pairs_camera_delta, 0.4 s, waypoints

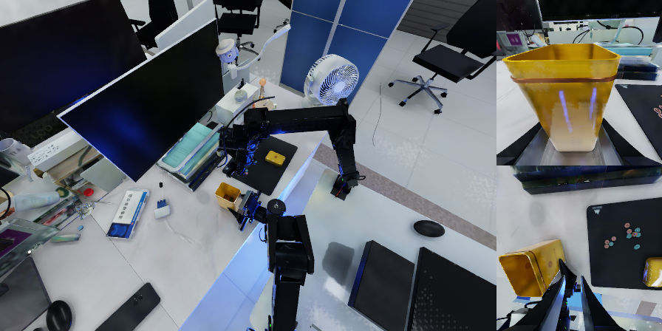R -30 24 691, -19 55 81, 58 -61 54, 23. L -58 147 727, -88 -30 36, 45 -76 47, 58. Camera 735, 0 -52 -85

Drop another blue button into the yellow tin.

R: position x=+19 y=-23 z=+43 rotation rx=+0.0 ry=-0.3 rz=-0.6 grip=+1 | L: position x=+1 y=+3 z=+5 rotation rx=-1.6 ry=+0.6 rz=+0.6 grip=-40
